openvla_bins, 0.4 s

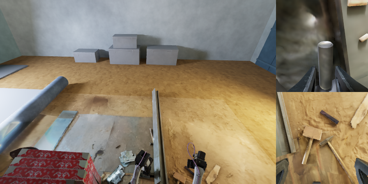R 504 660 1199, 14 53 84, 95 16 -26, 90. L 105 922 1538, 7 75 66, 43 -62 66, 25. Camera 1625, 0 -85 -53

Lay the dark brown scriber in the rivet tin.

128 128 128 128 128 128 255 127 118 118 128 128 128 69
